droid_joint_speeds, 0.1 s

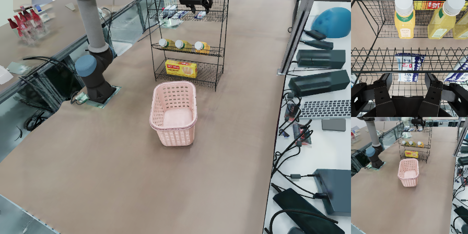R joints -170 -79 79 -94 -59 98, 534 355 389, -2 51 -86, -100 -5 0, 56. Camera 883 -595 763, -35 56 -75, 90 42 -11

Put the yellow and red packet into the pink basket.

[-0.07, -0.03, -0.16, 0.24, 0.01, -0.09, 0.34]
